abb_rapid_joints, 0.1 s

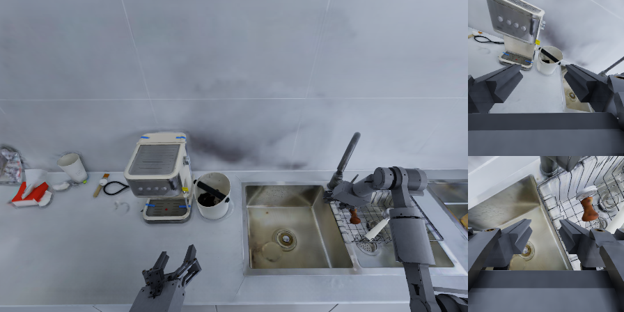R joints 114 -90 -65 -90 -2 89 19, 640 -410 233, 41 -4 -91, -39 -91 -13, 44. L joints 111 107 -20 -104 88 80 -92, 363 146 408, 91 -6 -40, 7 -95 31, 66. Torso joints 34. Base. Camera 105 2 992, 73 0 -68, 0 -100 0
T_ROB_R: MoveAbsJ [114.3,-89.8,-64.9,-90.0,-1.7,88.7,19.0], vmax, fine, tool0;
T_ROB_R: g_MoveTo 44.1;
T_ROB_L: MoveAbsJ [111.1,107.1,-19.7,-103.9,88.3,80.3,-92.2], vmax, fine, tool0;
T_ROB_L: g_MoveTo 66.1;
Set_torso [34.3];
Set_base [0.0,0.0,0.0];

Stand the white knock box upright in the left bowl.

T_ROB_R: MoveAbsJ [118.0,-95.6,-67.8,-93.5,0.1,93.2,14.9], vmax, fine, tool0;
T_ROB_R: g_MoveTo 46.3;
Set_base [0.0,0.0,0.4];
